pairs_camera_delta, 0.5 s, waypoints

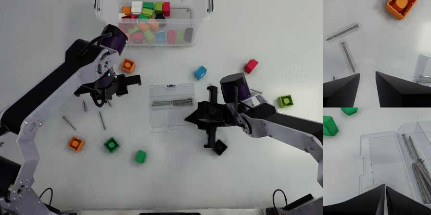R 78 33 750, -67 10 73, 9 -97 22, 0. L -132 -32 726, 2 25 97, 98 -19 3, 20. Camera 751, -2 -24 -97

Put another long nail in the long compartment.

R: position x=+4 y=+5 z=+5 rotation rx=-1.2 ry=+1.1 rz=+0.3 grip=+1 | L: position x=-35 y=-3 z=+6 rotation rx=-0.3 ry=-4.8 rz=-19.0 grip=+1
